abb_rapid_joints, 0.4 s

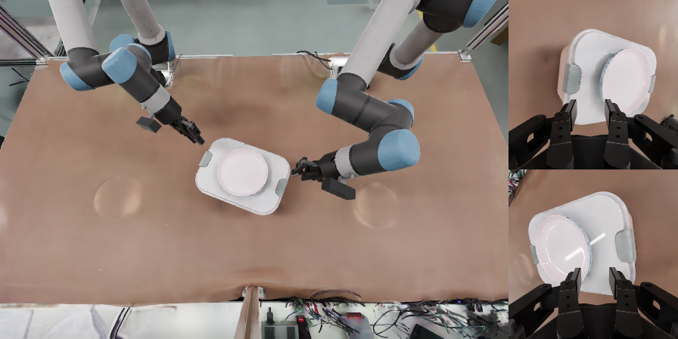R joints -164 -88 110 -136 -70 53, 482 -171 298, 27 44 -86, -47 -72 -51, 34. L joints -212 -63 74 -114 -120 -23, 616 163 304, -11 -52 -84, -19 -82 53, 34. Camera 822 27 940, -34 -1 -94, 2 100 -2
T_ROB_R: MoveAbsJ [-163.7,-87.7,110.0,-136.4,-69.9,53.4], vmax, fine, tool0;
T_ROB_R: g_MoveTo 33.9;
T_ROB_L: MoveAbsJ [-212.5,-63.1,74.4,-114.0,-120.1,-22.9], vmax, fine, tool0;
T_ROB_L: g_MoveTo 34.2;

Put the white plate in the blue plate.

T_ROB_R: MoveAbsJ [-164.4,-89.2,110.1,-134.7,-69.6,52.7], vmax, fine, tool0;
T_ROB_R: g_MoveTo 34.3;
T_ROB_L: g_MoveTo 34.3;
